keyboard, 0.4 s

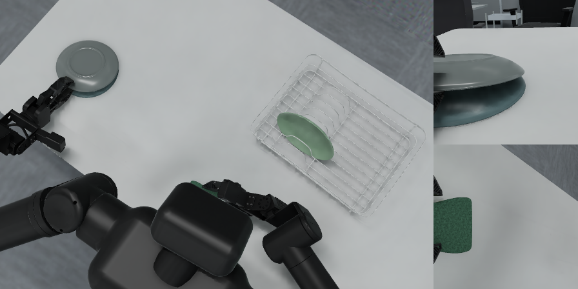R -36 1397 234, -73 65 22, 32 4 95, 46. L -434 1381 555, 50 38 78, -20 93 -32, 33. Camera 1433, 0 96 26, 100 0 0

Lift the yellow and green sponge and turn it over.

R> d1 r22 w2 k5 e1 j5 x11 L> a4 f9 s6 z2
